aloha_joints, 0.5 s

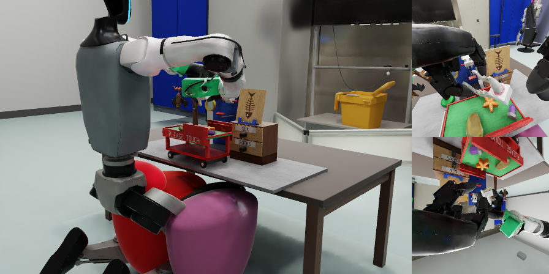R joints -66 -81 94 -13 -16 -24 -57, 263 -75 241, 37 62 -69, 4 74 68, 28, tips 4 68 132, 2 104 125, -42 41 60. L joints -88 52 -93 -11 -27 23 11, 328 6 216, 3 -22 -97, -65 73 -19, 41, tips 2 -61 131, -2 -111 127, -42 -40 59. Camera -521 -933 352, 66 72 -20, 74 -67 0
[-1.529, 0.912, -1.620, -0.184, -0.479, 0.404, 0.186, 0.44, 0.002, -0.061, 0.131, -0.002, -0.111, 0.127, -0.042, -0.040, 0.059, -1.160, -1.407, 1.633, -0.226, -0.279, -0.425, -0.991, 0.30, 0.004, 0.068, 0.132, 0.002, 0.104, 0.125, -0.042, 0.041, 0.060]

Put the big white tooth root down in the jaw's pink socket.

[-1.529, 0.912, -1.619, -0.184, -0.479, 0.404, 0.186, 0.00, 0.002, -0.061, 0.131, -0.002, -0.112, 0.127, -0.042, -0.040, 0.059, -1.169, -1.400, 1.505, -0.220, -0.635, -0.411, -1.015, 0.42, 0.003, 0.067, 0.133, 0.001, 0.106, 0.126, -0.042, 0.041, 0.060]
